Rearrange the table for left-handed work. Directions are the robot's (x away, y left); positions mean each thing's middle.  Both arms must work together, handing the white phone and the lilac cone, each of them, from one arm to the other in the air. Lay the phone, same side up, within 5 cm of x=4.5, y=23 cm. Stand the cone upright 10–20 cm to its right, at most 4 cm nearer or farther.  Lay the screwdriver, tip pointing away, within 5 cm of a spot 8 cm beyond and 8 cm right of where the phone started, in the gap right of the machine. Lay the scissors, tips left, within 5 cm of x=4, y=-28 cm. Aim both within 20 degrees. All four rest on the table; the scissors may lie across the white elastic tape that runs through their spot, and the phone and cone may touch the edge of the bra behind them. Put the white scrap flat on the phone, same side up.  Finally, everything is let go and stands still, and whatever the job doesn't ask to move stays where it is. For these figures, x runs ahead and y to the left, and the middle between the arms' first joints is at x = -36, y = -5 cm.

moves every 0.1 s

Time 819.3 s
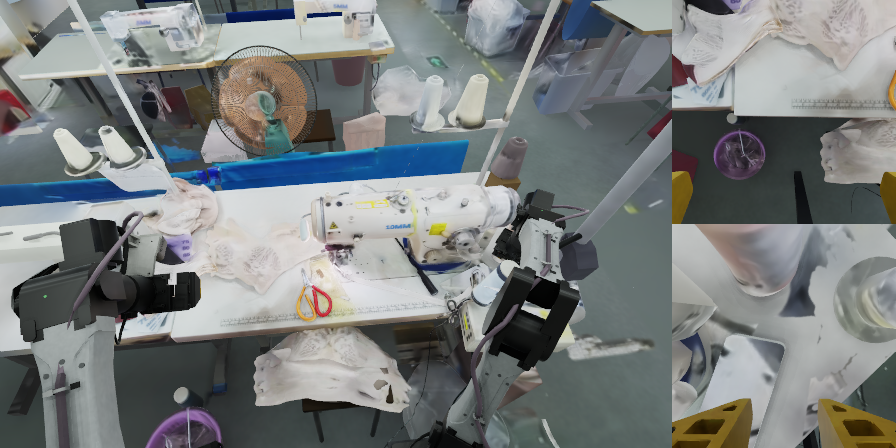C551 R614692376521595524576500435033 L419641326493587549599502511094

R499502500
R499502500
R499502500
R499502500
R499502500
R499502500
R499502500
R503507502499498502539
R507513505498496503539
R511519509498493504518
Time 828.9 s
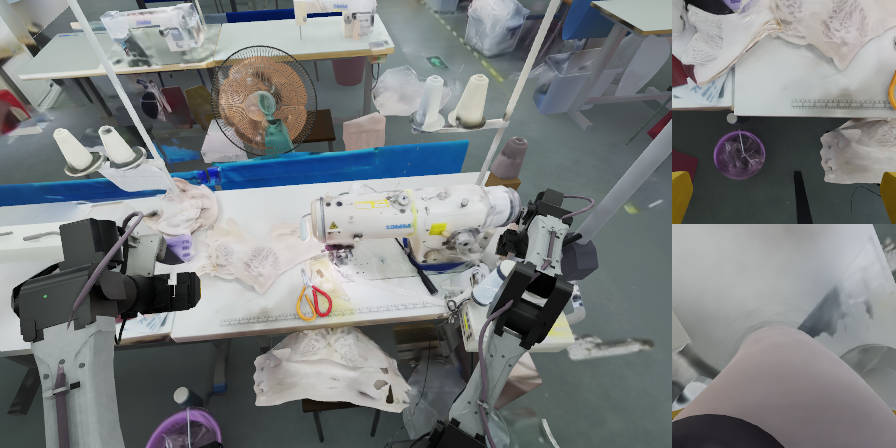C551 R625702385516596524593494463059 L419641326493587549599502511094

R501495503
R501496503
R501497503
R501498502
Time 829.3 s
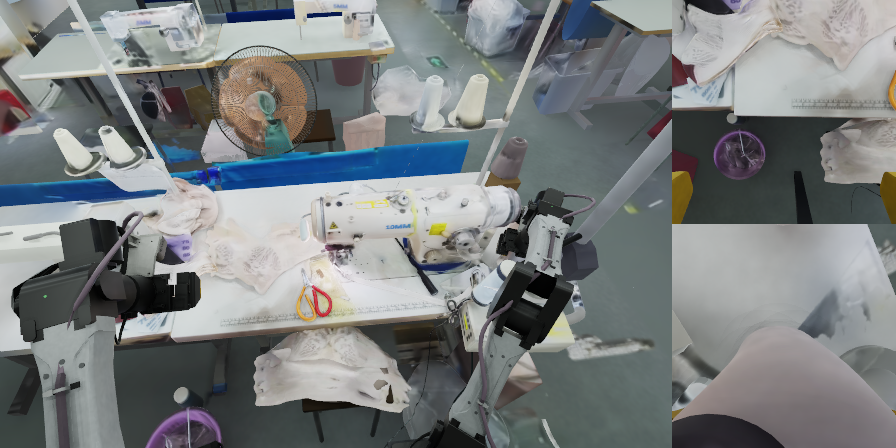C551 R625701385517596525593493463059 L419641326493587549599502511094

hold
hold
hold
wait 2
R498500498502508501500
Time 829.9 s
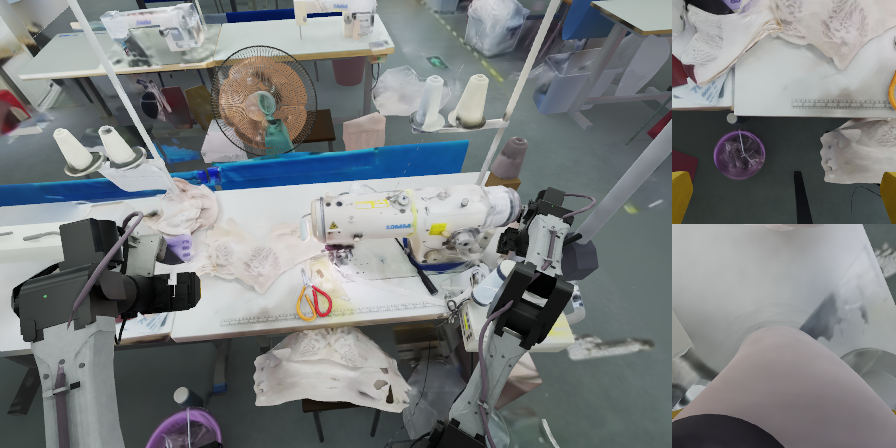C551 R625700386517595526592493462059 L419641326493587549599502511094

R496500496503516502500
R492502491503523504500
R490507489502526505500
R490512490500528505500
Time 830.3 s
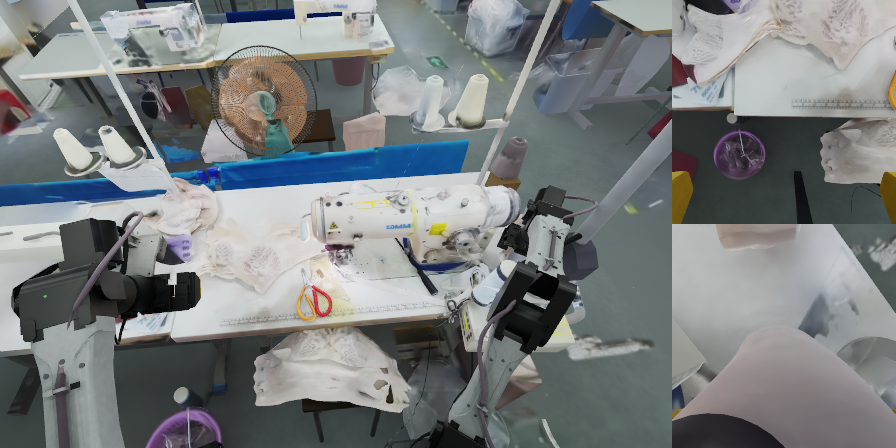C551 R624697386521593529583499445059 L419641326493587549599502511094

R492514490499529505500
R495517491499529505500
R497519491498529505500
R498522492497524504500
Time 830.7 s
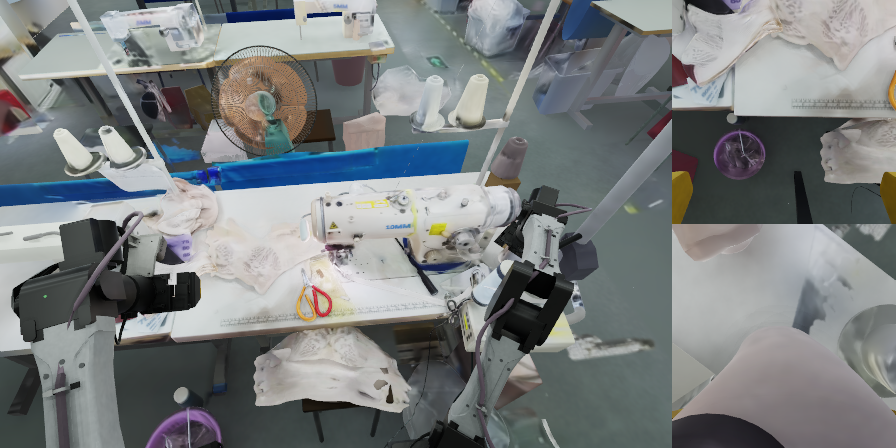C551 R623698385525593526566504425059 L419641326493587549599502511094

R499527492496518503500
R499529493495511502500
R498532494494507502500
R497532493493504502500
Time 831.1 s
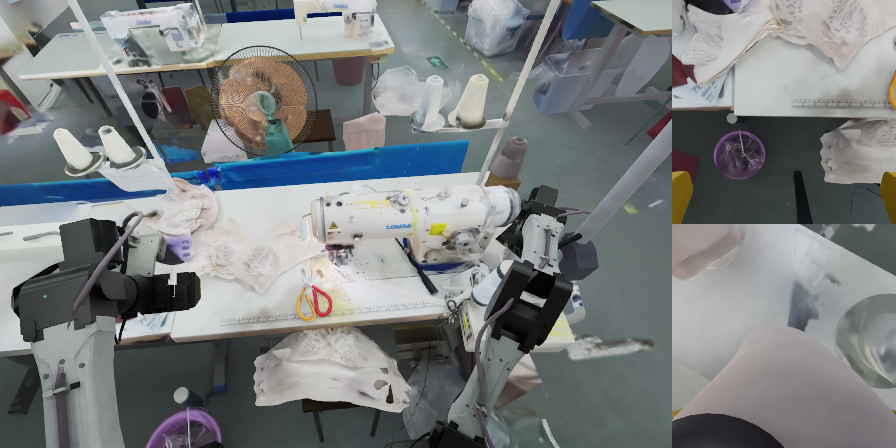C551 R624697385527593526557506418059 L419641326493587549599502511094

R496533492492503502500
R495533492492502502500
R495533492492501502500
R495532492492501502500
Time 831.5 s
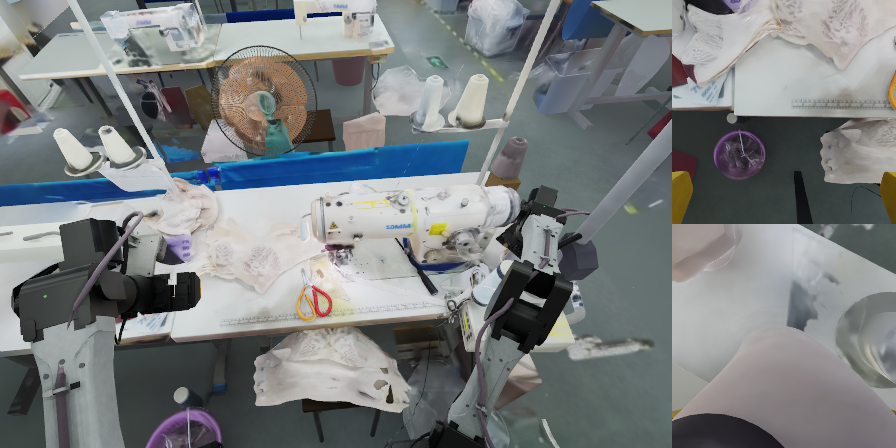C551 R624698385527593525555506417059 L419641326493587549599502511094

R495531492492501502500
R496527494493501502500
R497523495494500502500
R499515496496500501500
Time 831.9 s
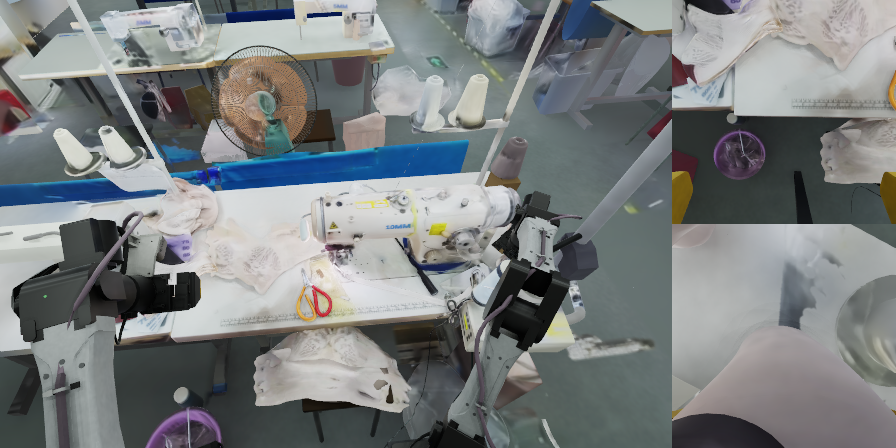C551 R623704384526594520555503417059 L419641326493587549599502511094

R499506497
R500504497
R500504497
R500504498
R500504498
R500504498
R500504498
R500504498
R500504498
R500504498
R499504498
R500504498499500501514
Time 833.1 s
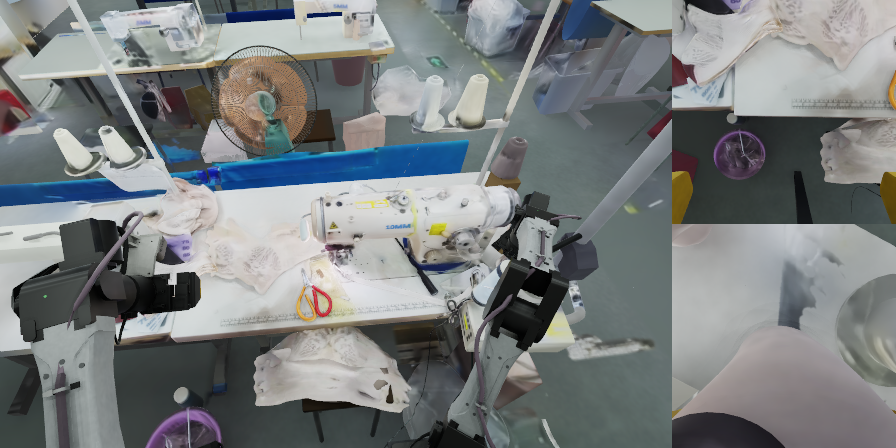C551 R623705384526595519555502416062 L419641326493587549599502511094

R500504498499500501512
R503495502504504498506
R507480508510508494500
R508474508512511493500
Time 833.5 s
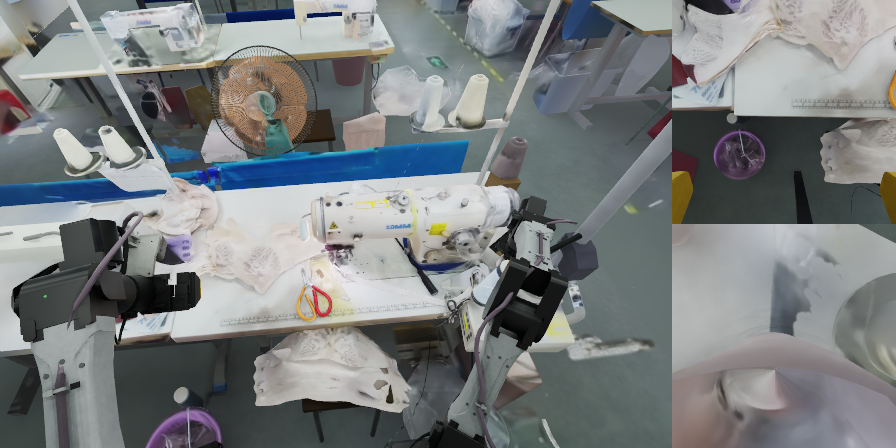C551 R625708384529594519552501415071 L419641326493587549599502511094

R507468508514513493500
R505468508512510494500
R505470506510507496500
R504471505508504497500
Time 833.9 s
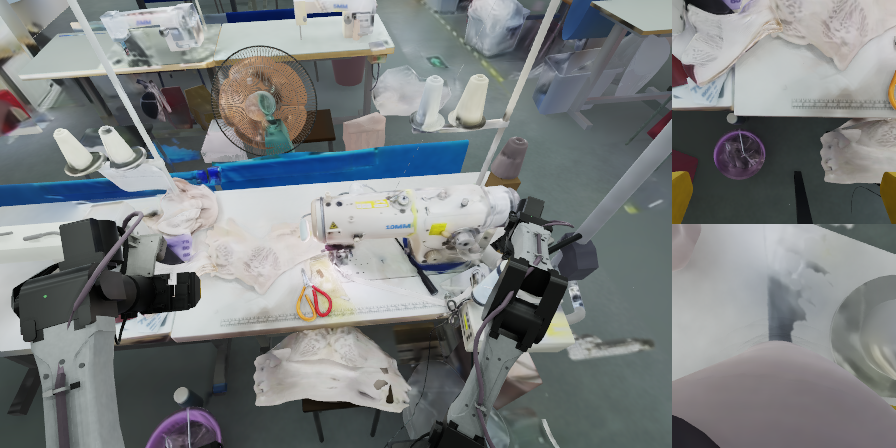C551 R625707384534592521545504411071 L419641326493587549599502511094

R503472506507503498500
R503472506507502498500
R503471506507502497500
R503472506507501497500
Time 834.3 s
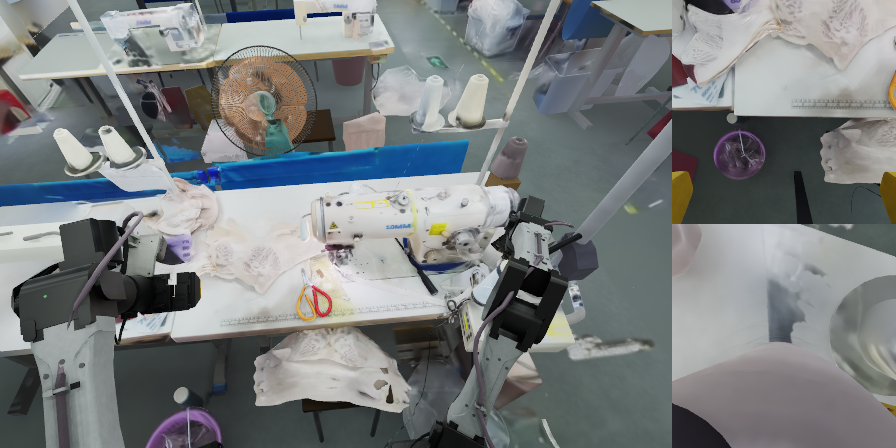C551 R626706385535591522543505410071 L419641326493587549599502511094

R502475505506501498500
R502483504504500498500
R501494503
R501499503
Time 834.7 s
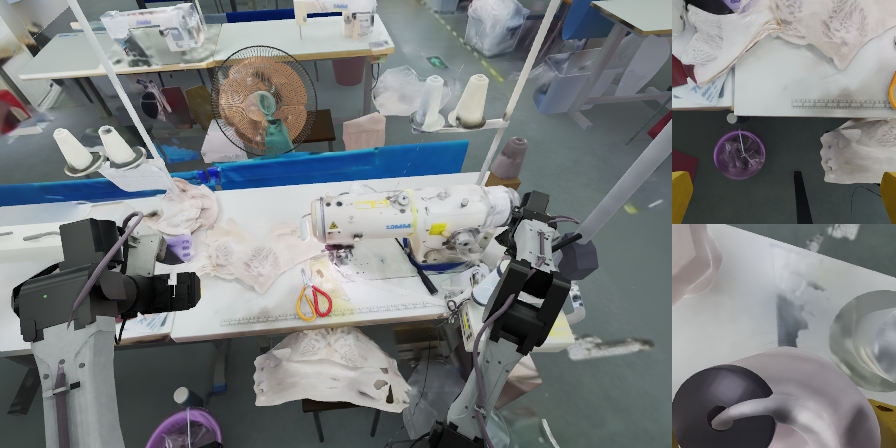C551 R626700385537589525543508410071 L419641326493587549599502511094

R501500503
R500500502
R501500502
hold
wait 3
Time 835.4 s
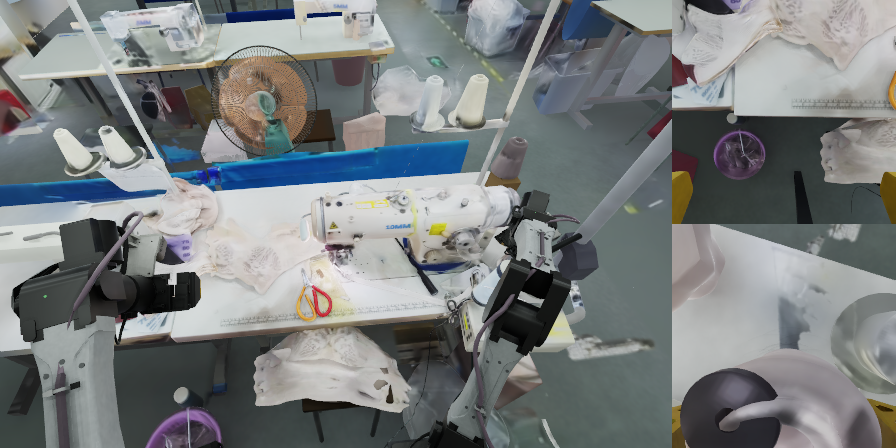C551 R626700386537589526543508410071 L419641326493587549599502511094

hold
R500502500
R499502500
R499502500500500501465
R500502500500500501465
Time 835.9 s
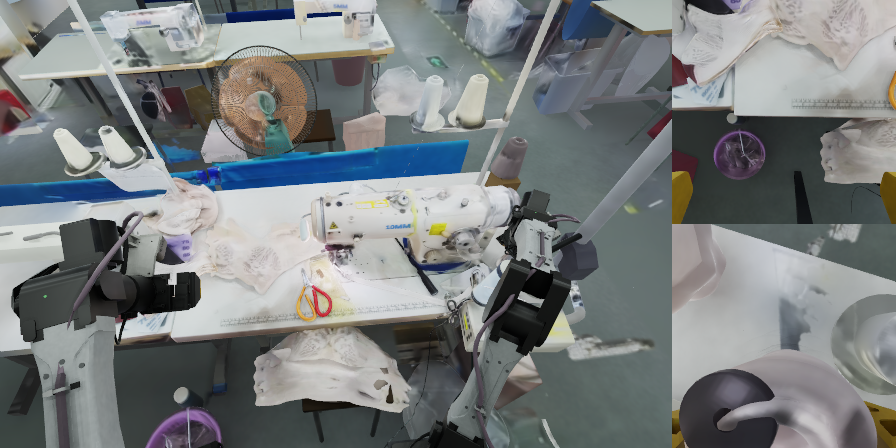C551 R626700386537589526543508410059 L419641326493587549599502511094

R500502500500500501477
R499502500500500501477
R497495498500498500477
R495489495500497498490
R490482490500494496490
R486475485500492495490
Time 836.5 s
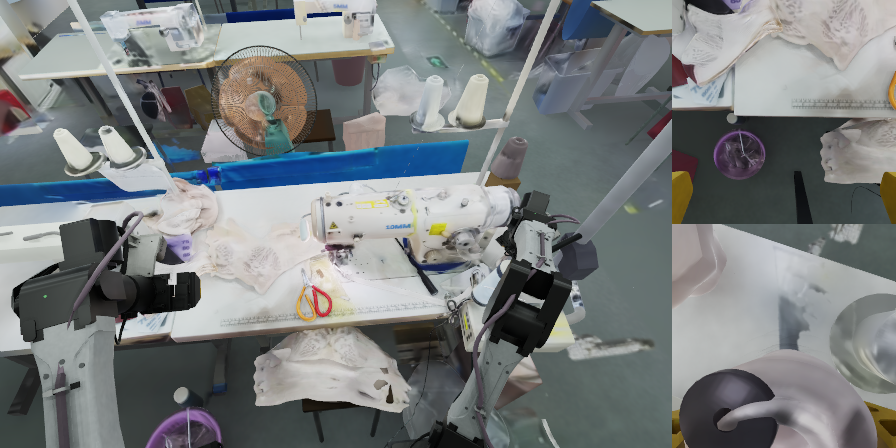C551 R625699384538589527545508411059 L419641326493587549599502511094

R477466480498490493490
R470461479497488490490
R462454478494488490490
R458451477492489491490
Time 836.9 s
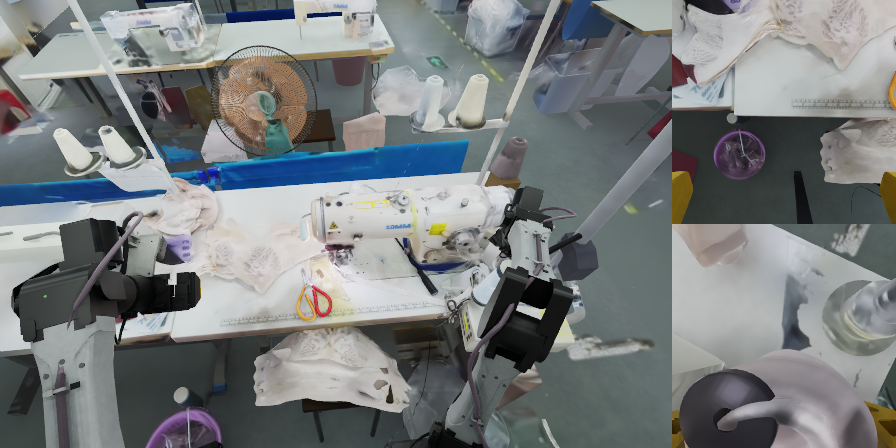C551 R615687379540587528556502417059 L419641326493587549599502511094

R459449477492492494490
R463448480493494496490
R467445487498494498490
R468441494503494498490
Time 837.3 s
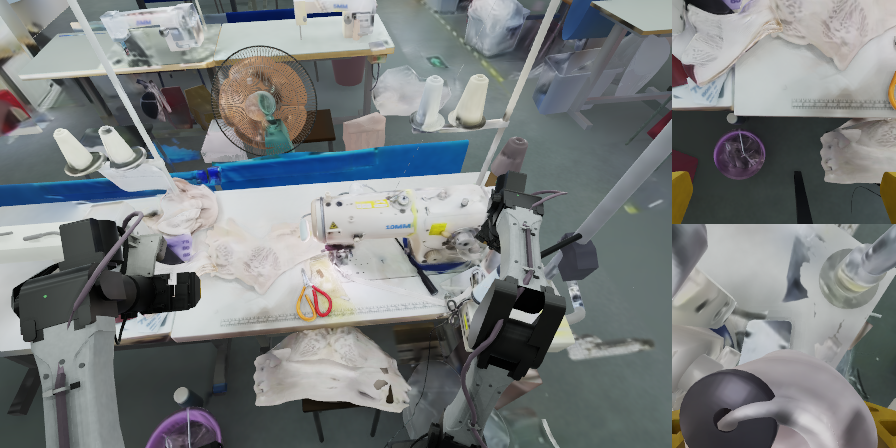C551 R601674373537590522564493423059 L419641326493587549599502511094

R466443494504490498490
R464448493505488499490
R457457490503481501490
R450464487501476502490
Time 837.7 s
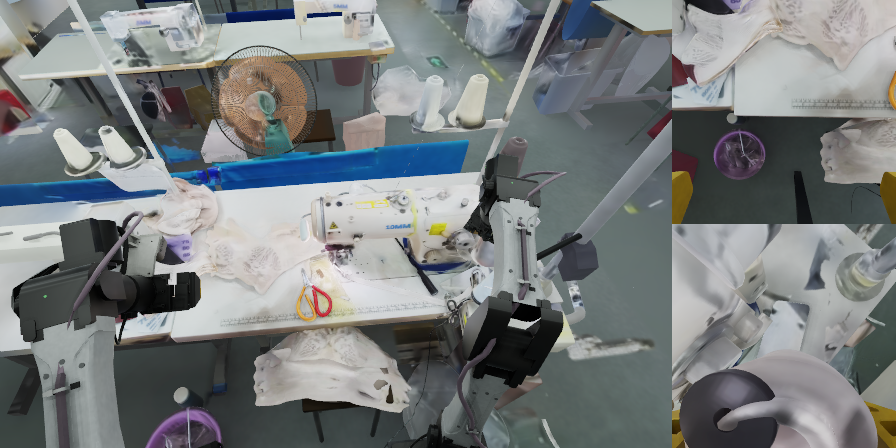C551 R590661371533590529574494433059 L419641326493587549599502511094

R441474485500468502490
R436481485501463502490
R434495481499459503490
R434506481498457503490
